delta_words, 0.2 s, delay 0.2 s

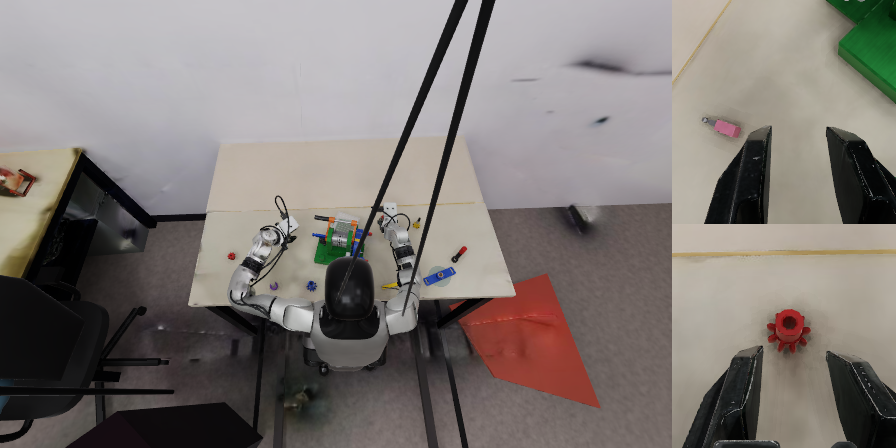R 189 1068 617, -3 71 71, 100 0 4, 33. L -174 997 518, 42 75 50, 58 20 -79, 27. Camera 1119, -1 87 49, 100 1 0

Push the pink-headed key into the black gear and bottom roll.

R up 2 away 1 tipaway 0 close 1 L left 22 down 11 away 9 tipnear 3 ccw 20 tipright 1 close 1
